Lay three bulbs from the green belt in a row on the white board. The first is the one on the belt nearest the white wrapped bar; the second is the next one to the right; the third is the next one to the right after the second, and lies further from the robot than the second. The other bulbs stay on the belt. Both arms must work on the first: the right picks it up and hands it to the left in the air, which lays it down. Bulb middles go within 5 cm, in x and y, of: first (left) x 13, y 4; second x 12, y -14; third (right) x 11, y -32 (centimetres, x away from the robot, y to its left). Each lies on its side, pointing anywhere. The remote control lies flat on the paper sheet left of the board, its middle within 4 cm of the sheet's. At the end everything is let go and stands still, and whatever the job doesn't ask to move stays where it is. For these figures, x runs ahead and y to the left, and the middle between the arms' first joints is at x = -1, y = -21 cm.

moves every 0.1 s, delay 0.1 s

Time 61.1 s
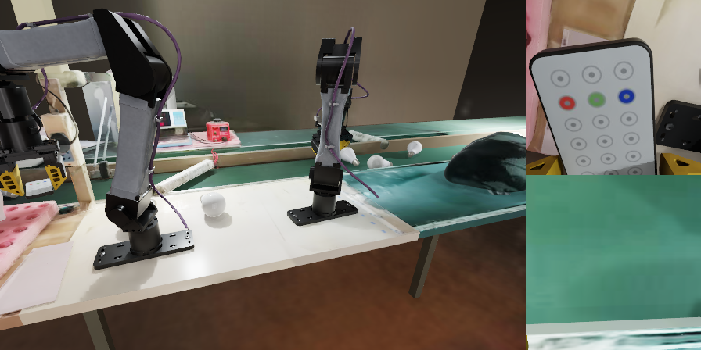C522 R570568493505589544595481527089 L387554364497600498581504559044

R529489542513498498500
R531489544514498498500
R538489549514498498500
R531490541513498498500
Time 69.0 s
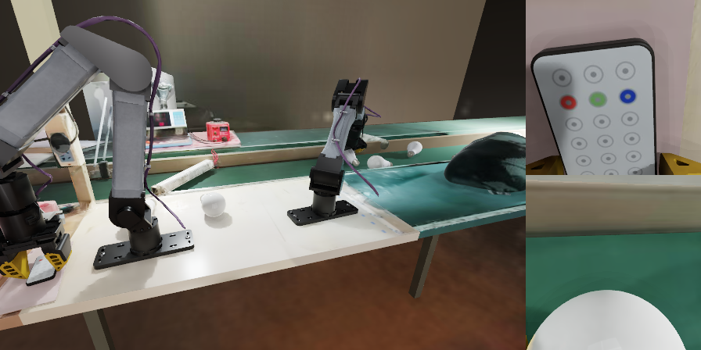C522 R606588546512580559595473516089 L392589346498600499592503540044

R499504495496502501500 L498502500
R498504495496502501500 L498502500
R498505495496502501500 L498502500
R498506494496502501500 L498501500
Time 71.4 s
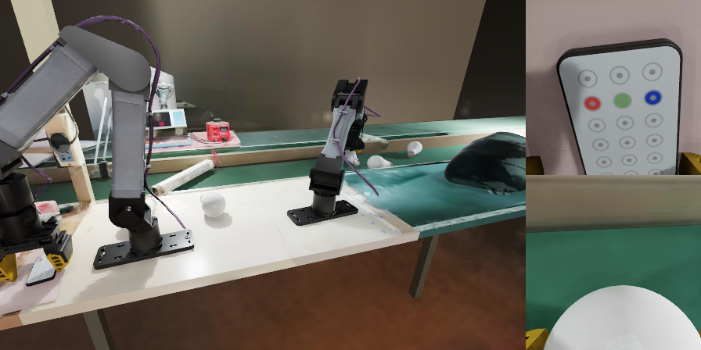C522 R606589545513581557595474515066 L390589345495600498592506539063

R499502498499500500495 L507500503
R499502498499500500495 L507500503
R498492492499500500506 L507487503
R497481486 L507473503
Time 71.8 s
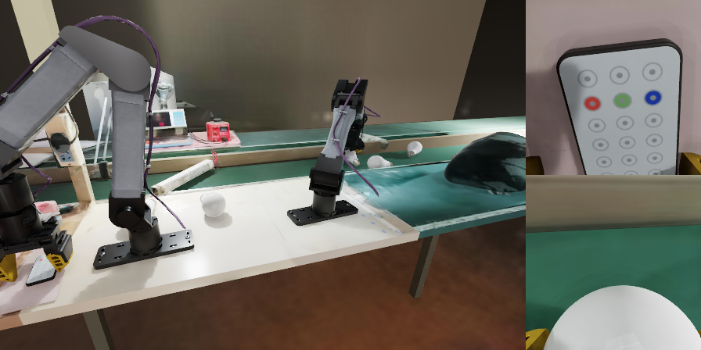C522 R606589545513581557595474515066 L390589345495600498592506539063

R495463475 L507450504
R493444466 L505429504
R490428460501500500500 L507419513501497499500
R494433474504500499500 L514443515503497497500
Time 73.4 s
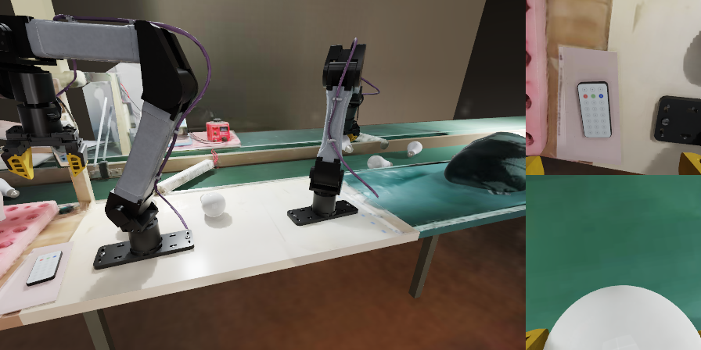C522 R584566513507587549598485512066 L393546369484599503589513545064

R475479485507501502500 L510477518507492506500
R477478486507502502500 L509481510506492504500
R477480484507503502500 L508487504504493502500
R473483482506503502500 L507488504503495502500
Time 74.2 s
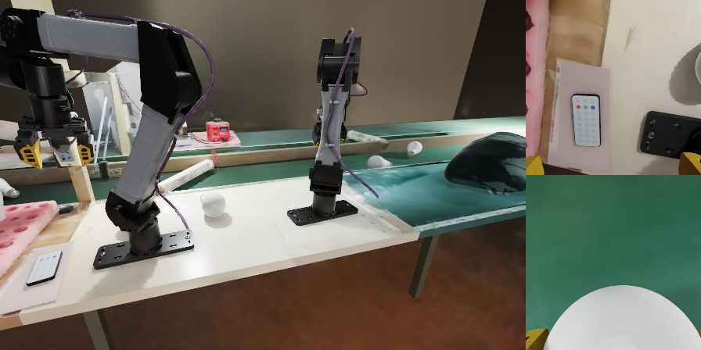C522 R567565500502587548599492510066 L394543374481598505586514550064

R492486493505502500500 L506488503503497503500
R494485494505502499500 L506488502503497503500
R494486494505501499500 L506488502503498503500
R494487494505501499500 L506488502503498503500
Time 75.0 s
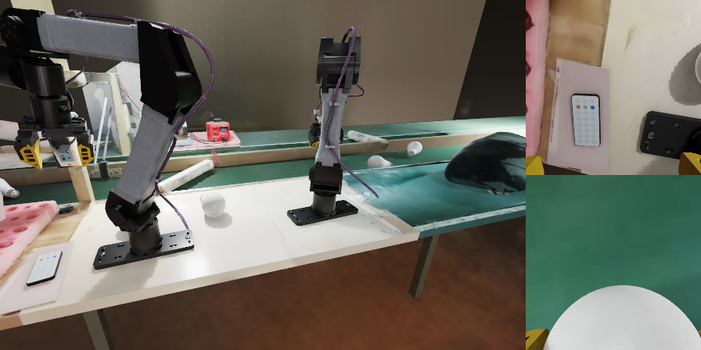C522 R563565496502588548599493508066 L394543374481598505586514550064

R501484504506500499500 L506488503503498503500
R501484504506500499500 L505489502503498502500
R501484504506500499500 L504493502
R501484504506500499500 L502498501
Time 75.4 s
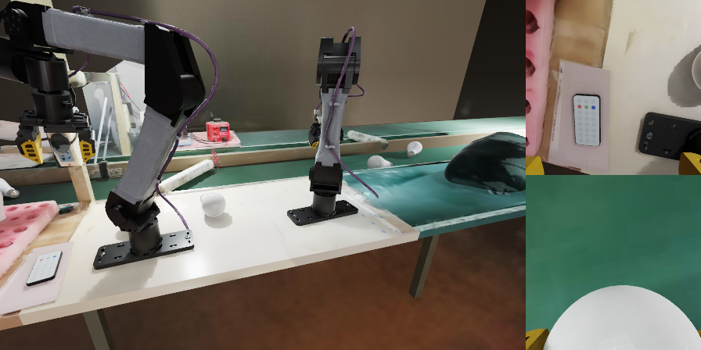C522 R563565496502588548599493508066 L395541374478597507585516551064

R501484504506500499500
R501486504506500499500
R501491503504500500500
R501496504
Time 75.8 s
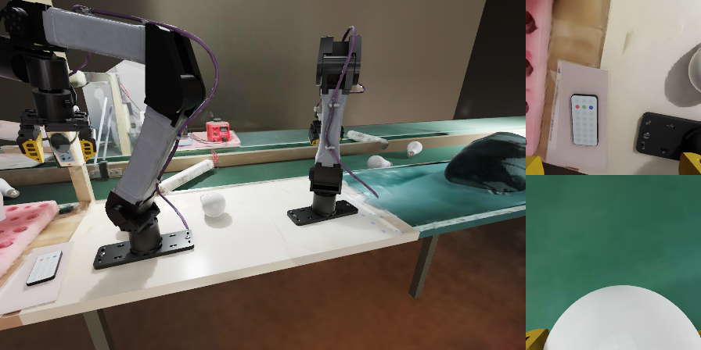C522 R563561496503586551599492508066 L396540374478597508585515551064

R501498503
R500498504
R500498504
R500498504
R501498504
R501498503
R500498503
R500498504
R500498504
R500498503
R492499494
R483499485
R474500474
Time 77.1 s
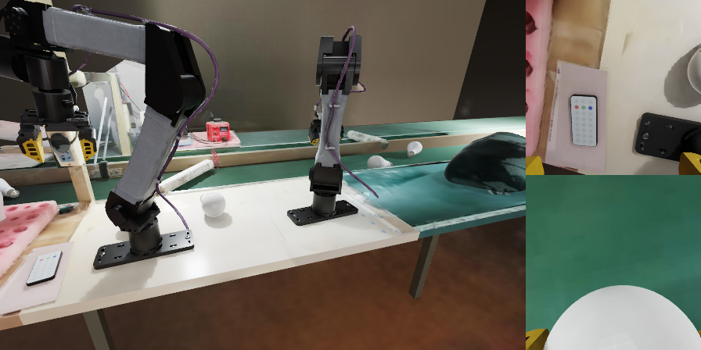C522 R562561496503585552599492508066 L396540374478597508584515552064

R470503468499500501500
R471506465
R482510472496502501500
R482513469494502501500
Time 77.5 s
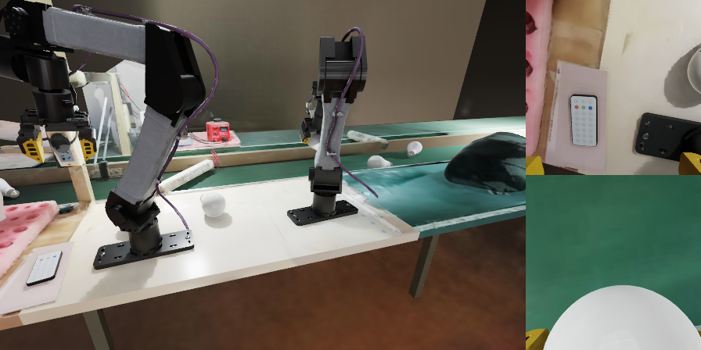C522 R552557488500582557599493510066 L396540374478597508584515552064

R481514466493503501500
R474514460493502501500
R482513467494502500500
R484514467493503500500
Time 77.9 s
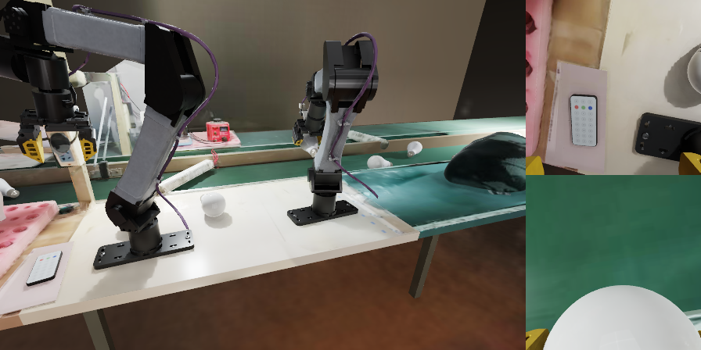C522 R543557480497582557599495512066 L396540374478597508584515552064

R483515465492504499500
R476516459492503499500
R486514467493504499500
R489515467493506498500
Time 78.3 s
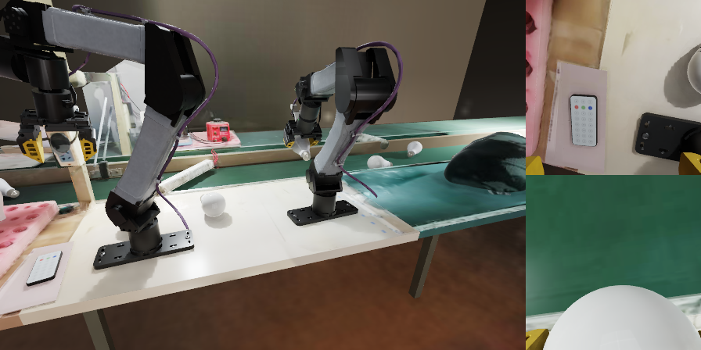C522 R534557471494582556599497515066 L396540374478597508584515552064

R488516466493506498500
R481516460493505497500
R491514469493506497500
R495514470494508496500
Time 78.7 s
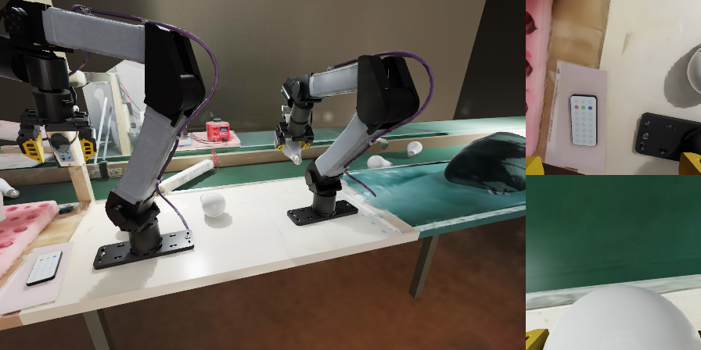C522 R525558462491583555599499517066 L396540374478597508584515552064

R494515469494509495500
R486514463495506495500
R495513472496507495500
R499514475497510495500
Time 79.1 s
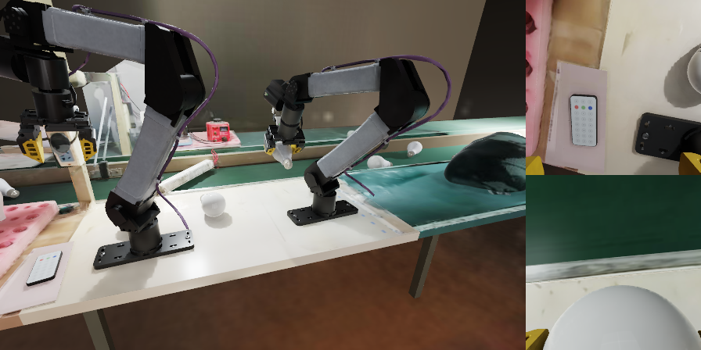C522 R516559452489585552598502519066 L396540374478597508584515552064

R498516475497511494500
R490518468498508493500
R498516478498508493500
R502523484500510492500
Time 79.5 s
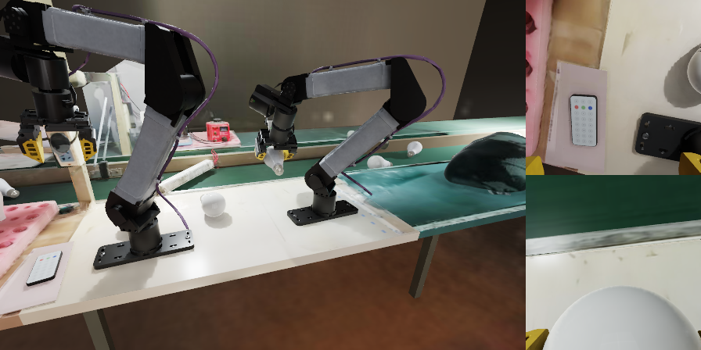C522 R509561442487586550598504519066 L396540374478597508584515552064

R503528488501510493500
R498536482502507492500
R499544486502506492500
R499547493504507495500
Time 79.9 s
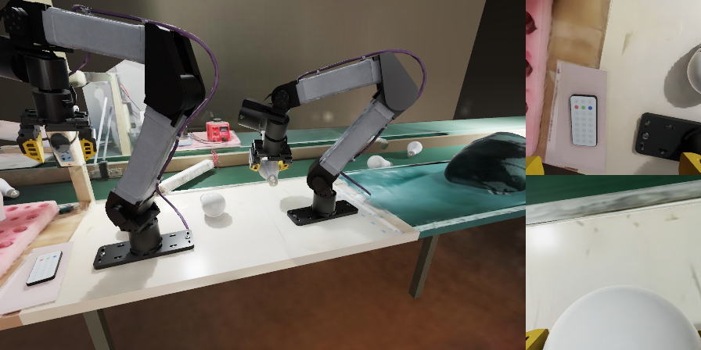C522 R506569435491588547599502515066 L396540374478597508584515552064

R501538500505506497500
R500530504505505499500
R500526506505503499500
R504520506505502497500
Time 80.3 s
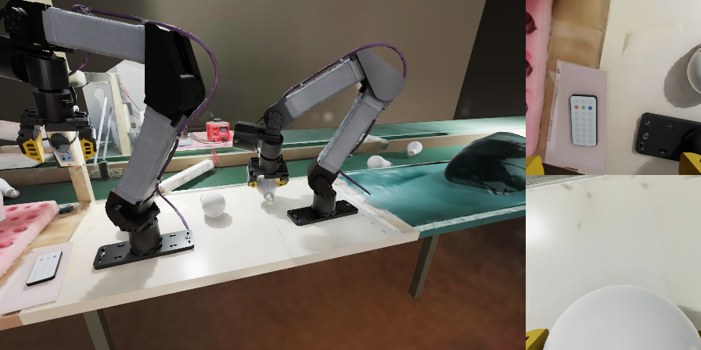C522 R505580433494588547599501511066 L396540374478597508584515552064

R507514506505501496500
R507507506505501496500
R509506505505501494500
R512506505504501493528
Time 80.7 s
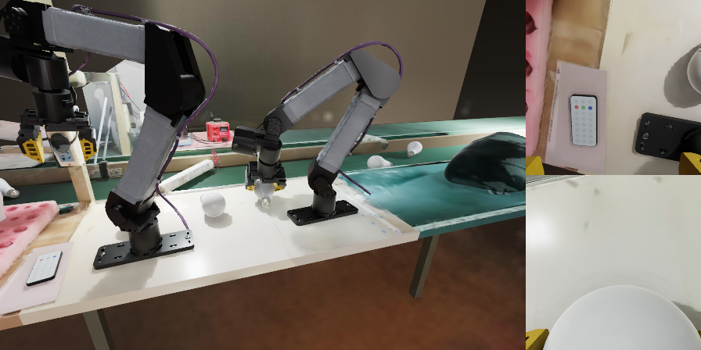C522 R503583433492588548599504510066 L396540374478597508584515552064

R513507505504500492528
R513507505504500492516
R513507505504500492500
R513507505504500492500
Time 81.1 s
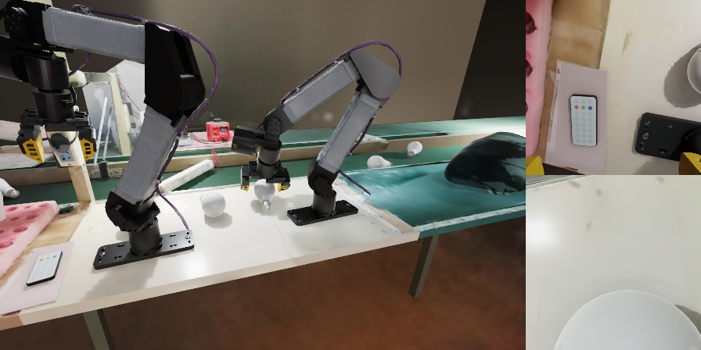C522 R503583433492587548599504510092 L396540374478597508584515552064

R513507505504500492500
R514495503504500492500
R514484501504500492500
R513462499504500492500
R514445498504501492500
R518437502504501490500
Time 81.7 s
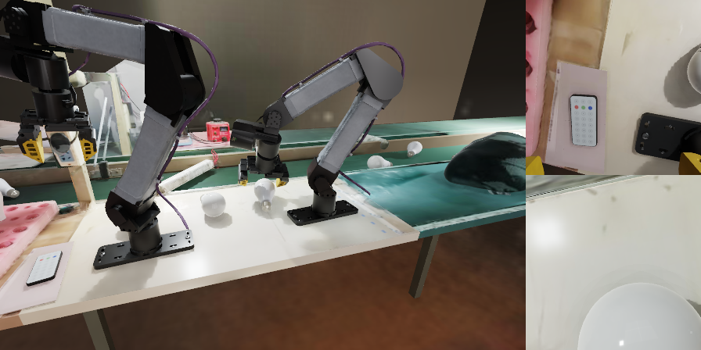C522 R500575432488587548599508511092 L396540374478597508584515552064

R524439505504502487500
R528451508504501484500
R527462510504501484500
R527482508503501484500
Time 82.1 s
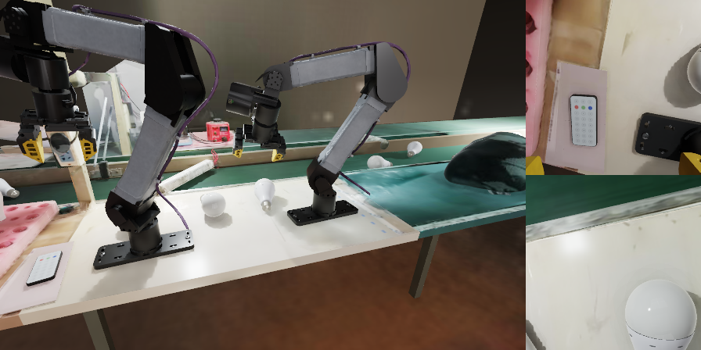C522 R498554432484586548599512510092 L396540374478597508584515552064

R525495507503500484500
R522503506503499484500
R518503505503499486500
R516503506503499488500
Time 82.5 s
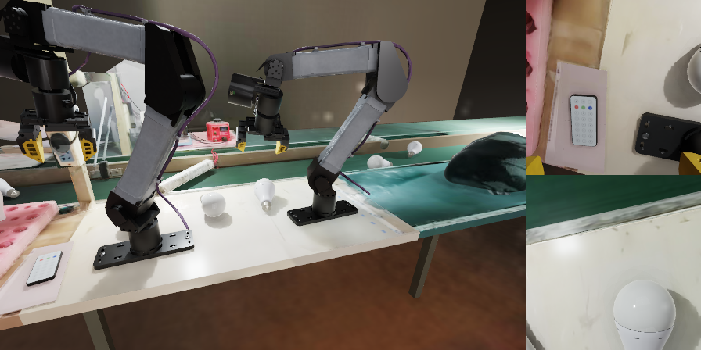C522 R501551432488587548599509510092 L396540374478597508584515552064

R514502506503499488500
R514502505503500489500
R514502505503500489500
R513502505503500489500
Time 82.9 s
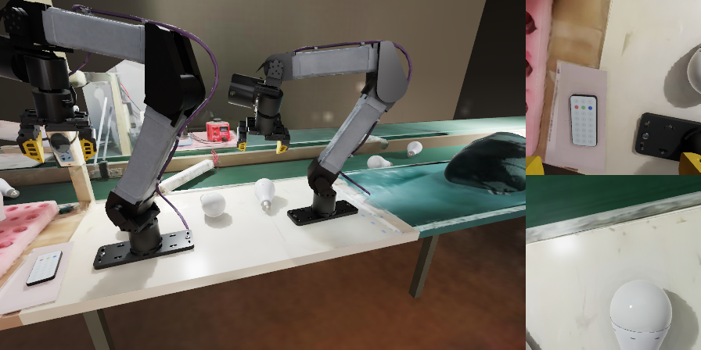C522 R501551432489587548599508510092 L396540374478597508584515552064

R513502505503500489500
R513502505503500489500
R513502505503500489500
R513502505503500489500
R512501505503500491500
R509501504503499493500
R506500503502499496500
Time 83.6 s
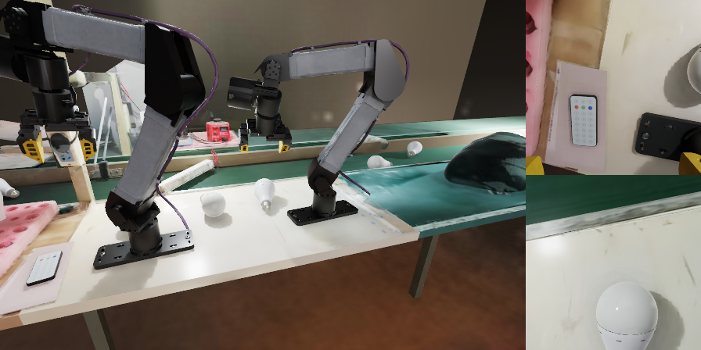C522 R503551433494587550600501510092 L396540374478597508584515552064

R504500502501499497500
R503500501
R503500501
R503500501
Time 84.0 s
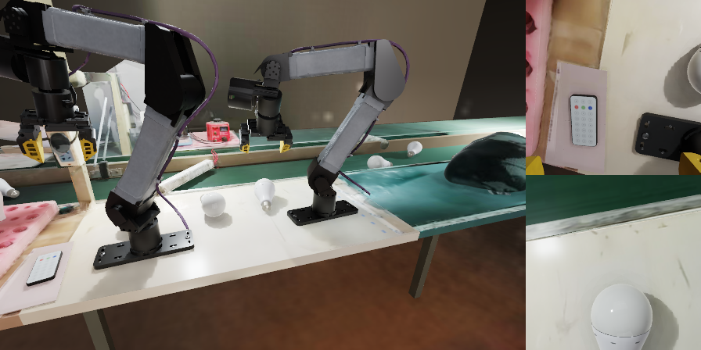C522 R504551433495586550599499510092 L396540374478597508584515552064

R503500501
R502500501
R502500501
R502500501
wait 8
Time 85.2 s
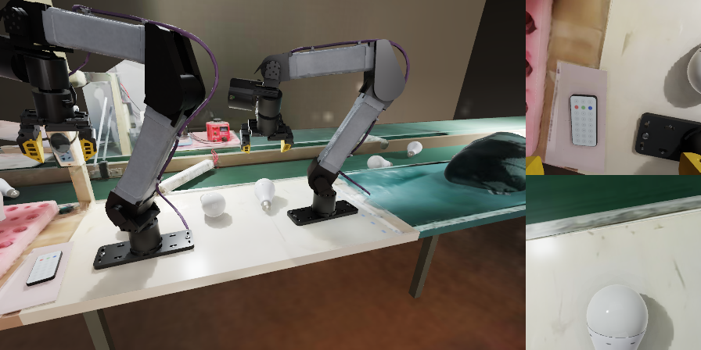C522 R504551434496586551599498511092 L396540374478597508584515552064

hold
hold
hold
hold
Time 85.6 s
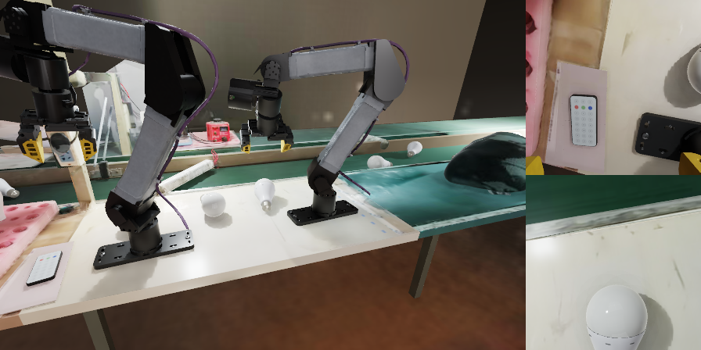C522 R504551434497586551599498511092 L396540374478597508584515552064

hold
hold
hold
hold
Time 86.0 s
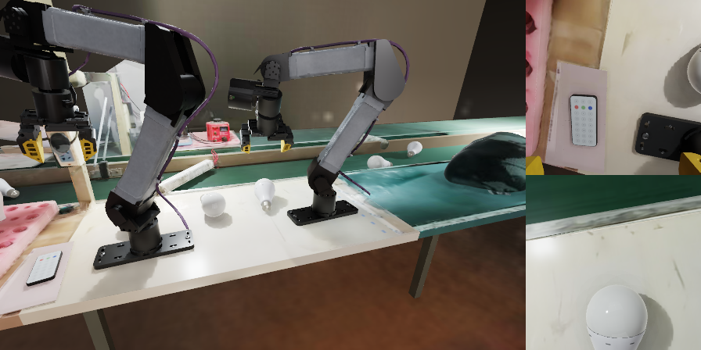C522 R504551434497586551599498511092 L396540374478597508584515552064

hold
hold
hold
hold
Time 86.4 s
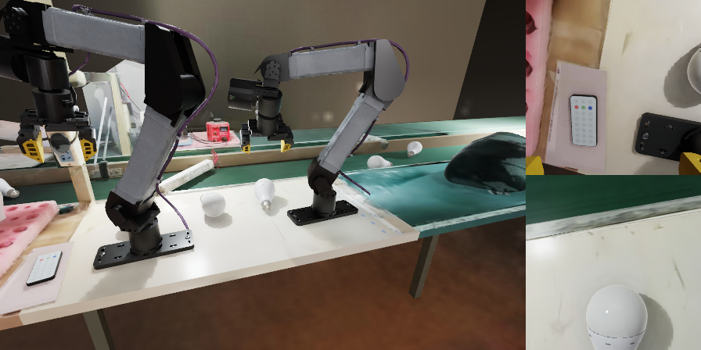C522 R504551434497586551599498511092 L396540374478597508584515552064

done
